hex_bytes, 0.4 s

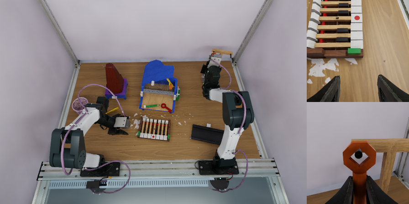R 338 761 716, 26 3 97, 97 0 -26, 13. L -148 880 333, 70 71 -9, -12 -1 -99, 43. Camera 968, -1 87 50, 100 1 0

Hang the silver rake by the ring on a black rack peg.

7FA7FC87D800800800FFF800800800800800800839
